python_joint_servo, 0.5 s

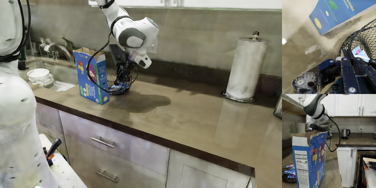R joints 1 11 10 -125 36 124 7, 486 208 88, -21 48 -85, 36 85 39, 4. Camera -29 -479 452, 63 63 -45, 71 -70 1
arm.servo_j([0.024, 0.198, 0.178, -2.179, 0.624, 2.160, 0.120])
arm.gripper.move(0.004)

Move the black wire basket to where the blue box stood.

arm.servo_j([0.032, 0.160, 0.165, -2.182, 0.617, 2.133, 0.140])
arm.gripper.move(0.000)
